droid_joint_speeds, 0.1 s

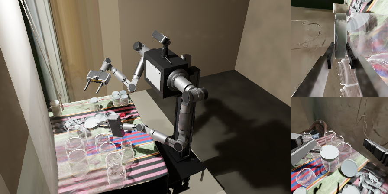R joints 131 -112 -52 -111 31 107 -59, 576 -176 342, 67 67 -31, 71 -70 0, 92. L joints -97 -81 148 -97 29 21 48, 593 7 169, 69 -70 -21, -15 14 -98, 20. Torso joints 652. Base. Head 0 52. Camera 900 1368 1335, -36 -74 -56, -90 44 0

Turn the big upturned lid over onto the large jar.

[0.00, 0.00, 0.00, 0.00, 0.00, 0.00, 0.00, 0.00, 0.00, 0.00, 0.00, 0.00, 0.00, 0.00, 0.00, 0.90, 0.000, 0.000, 0.000, 0.00, 0.00, 0.00]
